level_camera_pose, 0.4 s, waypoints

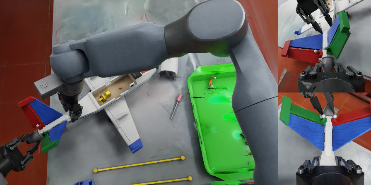R -233 826 281, -21 96 -15, -59 0 81, 39. L -338 823 203, 28 64 72, 47 56 -68, 34. Camera 900, 0 91 41, 100 0 0
R442706320479596485441500581039 L415706301528564572547556432034

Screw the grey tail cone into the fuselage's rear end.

R442706320479596484441500581027 L416706300514539591529586458000
